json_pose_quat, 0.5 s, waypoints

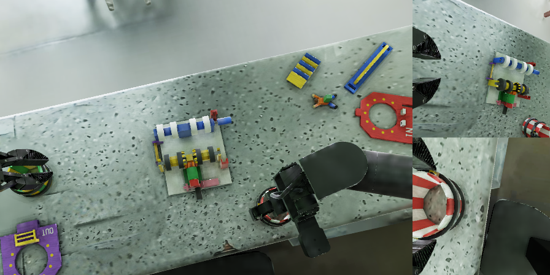R 253 -210 52, 0 0 -100, -21 98 0, 95. L 401 301 212, 14 -56 -82, -97 -25 0, 26. Camera 148 -13 1018, 31 -5 -95, -17 -99 0
{"right": {"position": [0.253, -0.210, 0.052], "rotation": [0.003, -0.106, 0.994, 0.001], "gripper": 0.095}, "left": {"position": [0.401, 0.301, 0.212], "rotation": [0.185, 0.754, -0.584, 0.237], "gripper": 0.026}}

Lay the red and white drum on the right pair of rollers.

{"right": {"gripper": 0.053}, "left": {"position": [0.383, 0.258, 0.195], "rotation": [0.211, 0.740, -0.581, 0.264], "gripper": 0.096}}
